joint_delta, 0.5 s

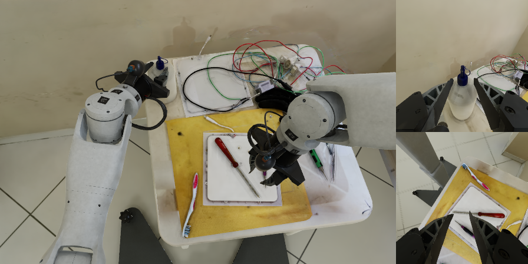R joints 32 -50 -61 -112 40 0 43, 302 -128 146, -19 29 -94, 84 54 0, 39. L joints 72 -77 -78 -82 -9 32 -18, 624 104 156, 81 -39 -43, -43 -90 0, 49. Camera 120 25 846, 40 -3 -92, -6 -100 0

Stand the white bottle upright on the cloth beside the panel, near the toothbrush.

R500500500500500500500501 L487488506526504485509458
